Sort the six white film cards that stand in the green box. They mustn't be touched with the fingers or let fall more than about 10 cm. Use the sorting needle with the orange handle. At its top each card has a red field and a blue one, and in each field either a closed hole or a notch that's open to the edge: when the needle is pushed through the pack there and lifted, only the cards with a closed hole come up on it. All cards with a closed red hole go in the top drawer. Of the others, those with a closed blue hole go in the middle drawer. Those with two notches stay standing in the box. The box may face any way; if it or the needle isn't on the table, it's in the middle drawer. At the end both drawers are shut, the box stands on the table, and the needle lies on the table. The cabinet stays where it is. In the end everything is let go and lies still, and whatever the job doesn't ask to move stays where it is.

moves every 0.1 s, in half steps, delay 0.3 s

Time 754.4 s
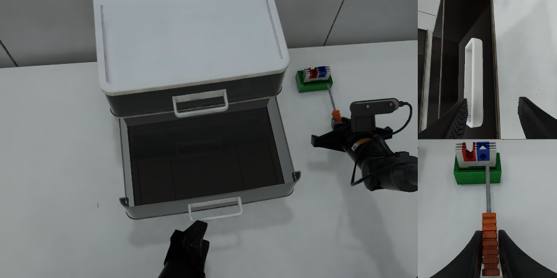C567 R572719361491569572599501512014 L500697296541542581506588452046

R492504505 L514502505
R492506497 L508502499498502498495
R492504497 L506502496498502498495
R494504500 L506502498496502498492
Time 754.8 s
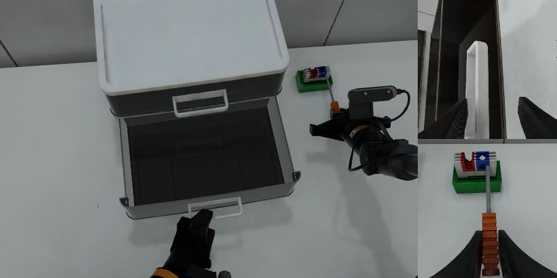C567 R572718365491569572599501512014 L502698300541542581507587452046

R494504500 L506500498498500498492
R494502500 L506500498498500498492
R496502500 L504500498498500498492
L500502500498500498492
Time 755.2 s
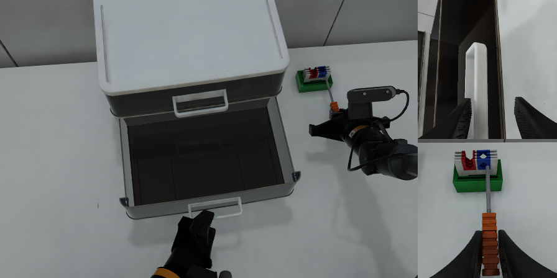C567 R571718365491570571599501512014 L503698300542542581507587451036

L500502500498500500492
L500502498500500500492
L498500498500500500492
L498500500500500500492
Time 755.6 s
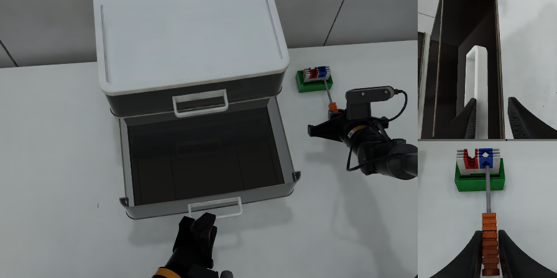C567 R571718365491570571599501512014 L503698300542542580508587451024

L498502500500500502492
L498504500500500502493
L498506498498500502495
L498504498498500502495
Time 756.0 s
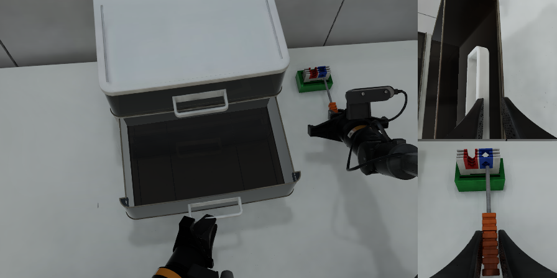C567 R571718365491570571599501512014 L503698300542541581509587452013

L498504498498500502495
L498504498498500502506
L500504498
L500504498
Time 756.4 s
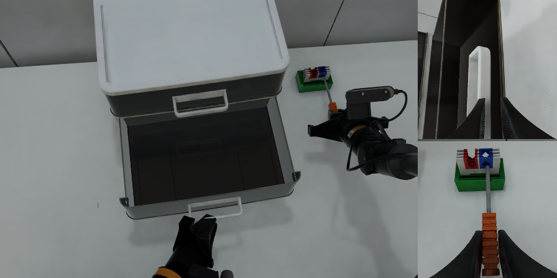C567 R571718365491570571599501512014 L503698300542541581509587452013

L500504498
hold
R500502500502498500490
R500506500504498500490
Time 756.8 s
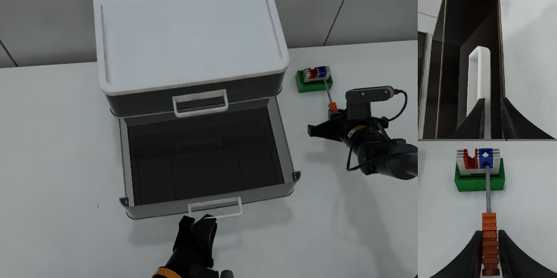C567 R571718365491570571599501512014 L503698300542541581508587451013

R500510500508498501490
R498512498508496501490
R498510494506498500490
R501508492
R502504494
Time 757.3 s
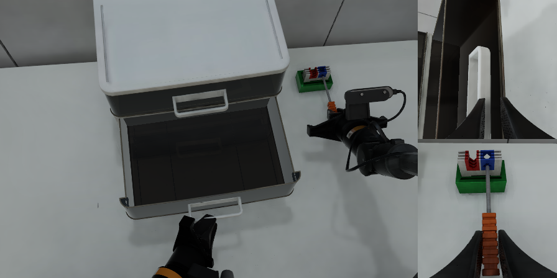C567 R570719366490567573599500514014 L503698300542541581508587451013

R503504492
R503504492
R503504492
R502504494
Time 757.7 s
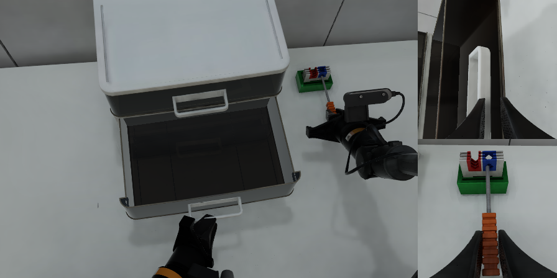C567 R570720366489566574599501514014 L503698300542541581508587451013

R502502496
hold
hold
hold
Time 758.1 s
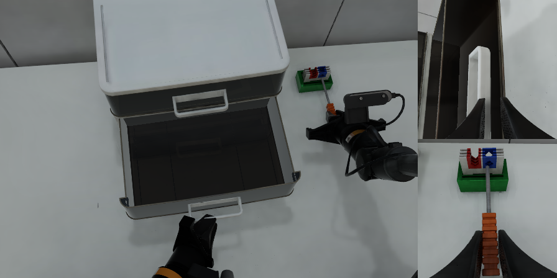C567 R570720365489567574599501514014 L503698300542541581508587451013

hold
R502498502
R504498504498498500490
R503498508
R501498510
R499496516
R499496518
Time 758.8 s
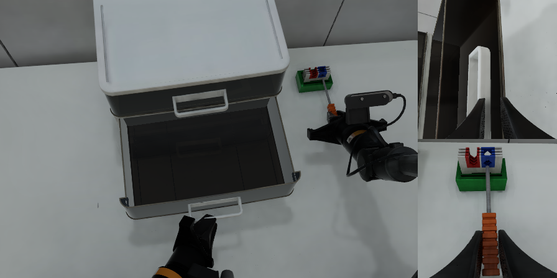C567 R571720365489567573599501515014 L503698300542541581508587451013

R496498520
R496498522
R496498524
R496496526
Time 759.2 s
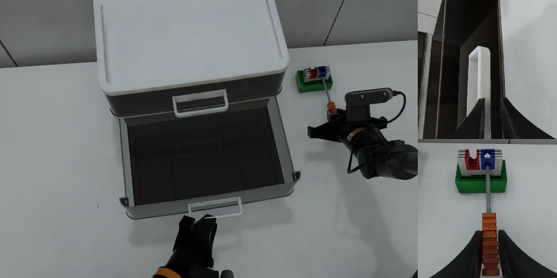C567 R571720366489567573599501515014 L503698300542541581508587451013

R496496526
R494498526
R494498526
R494496528
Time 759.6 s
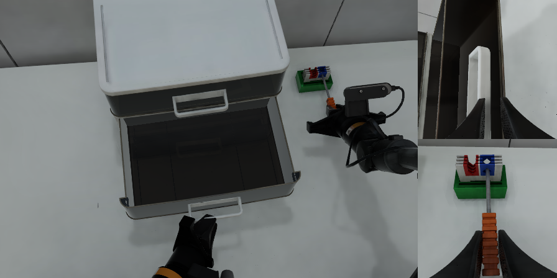C567 R571720370489567573599500515014 L503698300542541581508587451013

R494496528
R492496529
R492496529
R491494531
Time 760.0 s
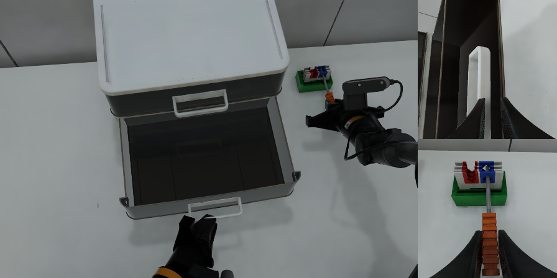C567 R570720373489567573599500515014 L503698300542541581508587451013

R491494531
R491494531
R492494521
R493494513
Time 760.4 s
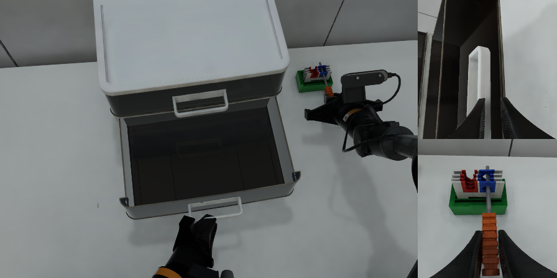C567 R570720377489567573599500515014 L503698300542541581508587451013

R495494510
R493494507
R495494508
R495494508
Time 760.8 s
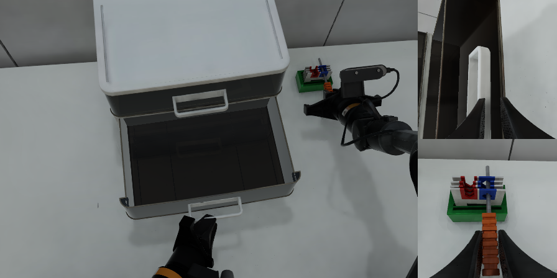C567 R570720379489568573599500514014 L503698300542541581508587451013

R496496506
R496496504
hold
hold
hold
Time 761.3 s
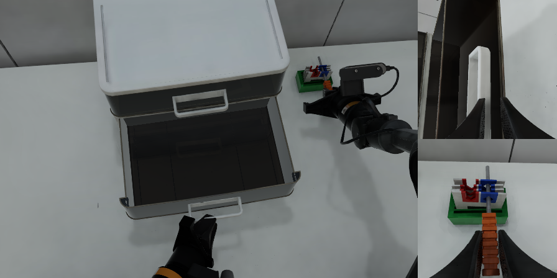C567 R570720380489567573599500515014 L503698300542541581508587451013

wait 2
R500486500
R500470500
R500446500
R500424502
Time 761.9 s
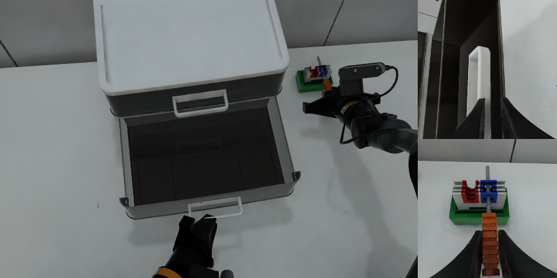C567 R569720380489568573599500515014 L503698300542541581508587451013

R500406502508500501490
R500400500510498499490
R500412498512498499490
R500428498510498499490
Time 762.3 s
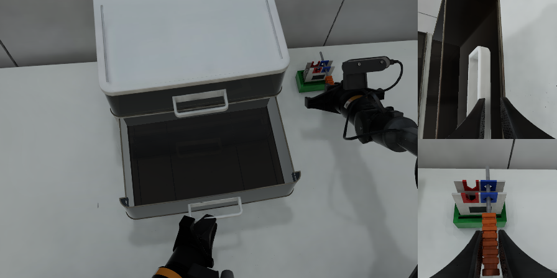C567 R570711380489568573599501514014 L503698300542541581508587451013

R498456500506498498490
R498474500
R500486500
R500488500
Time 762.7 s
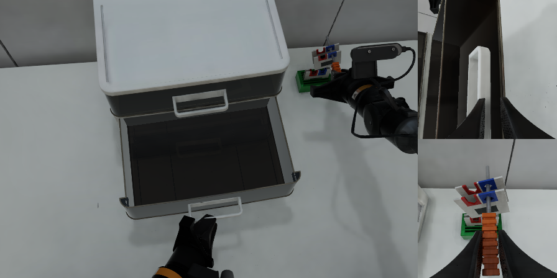C567 R570699380489564576599501514014 L503698300542541581508587451013

R500488500
R500486500
R500490500
R500494500
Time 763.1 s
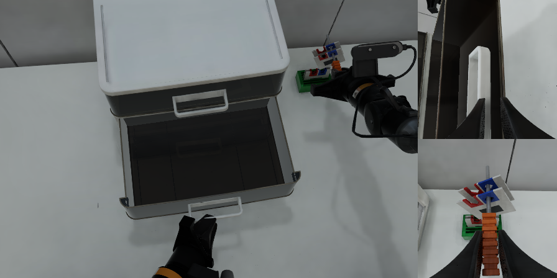C567 R569699380489564576599501514014 L503698300542541581508587451013

hold
hold
hold
R495484484502498500490
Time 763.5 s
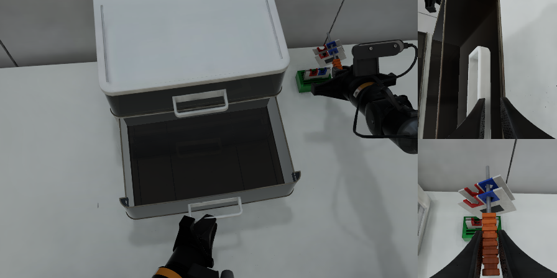C567 R569698380489564576599500514014 L503698300542541581508587451013

R491466467
R485448435504494500490
R481442410502492498490
R478442394502490498490
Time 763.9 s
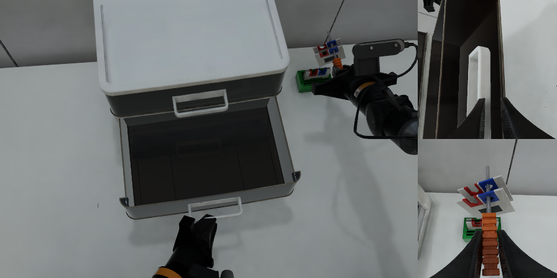C567 R569694379488562578599500515014 L503698300542541581508587451013

R479444388502490498490
R479452384500490496490
R480458380500488496490
R480466378498488496490
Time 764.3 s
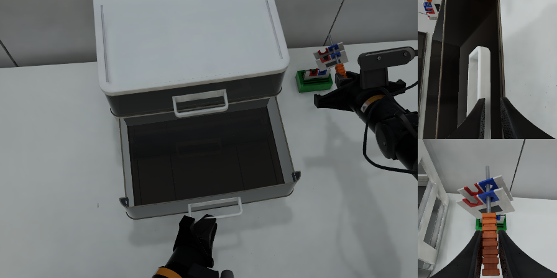C567 R565681364485558580598498520014 L503698300542541581508587451013

R478472376498486496490
R461476383498480498490
R445478391498476500490
R421484405496468502490
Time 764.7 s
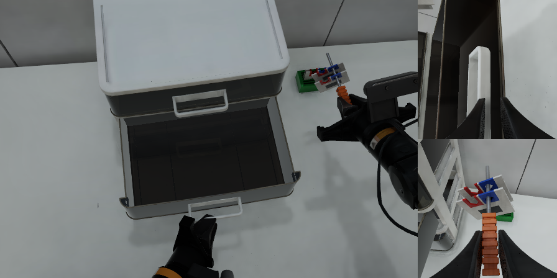C567 R561671344479556580596496528014 L503698300542541581508587451013

R409488414496464502490
R398500424494460502490
R393502429494460504490
R399512434494462502490
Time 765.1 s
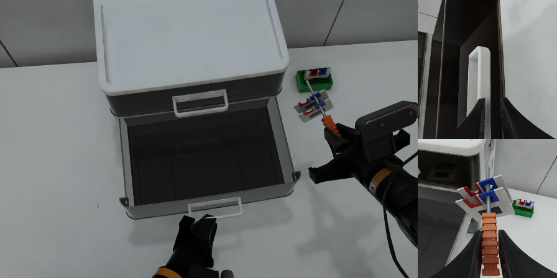C567 R548666327464555575589497545014 L503698300542541581508587451013

R407520438492466499490
R435542457489476493490
R458564475483486487490
R479578490480494480490
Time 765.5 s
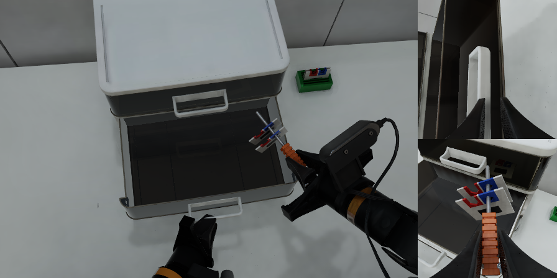C567 R532665315447555564577500564014 L503698300542541581508587451013

R489588493476496478490
R499580490478498480490
R507570485481498482490
R522546478487500487490
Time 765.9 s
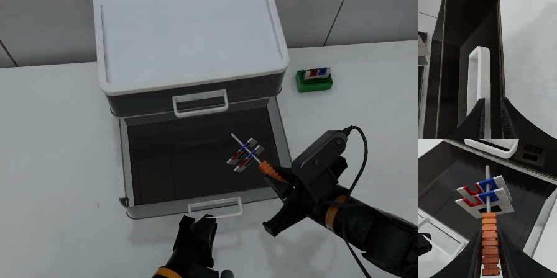C567 R526674312448565556573501568014 L503698300542541581508587451013

R532532470491500489490
R537520465495500492490
R537512463496500496490
R537510461
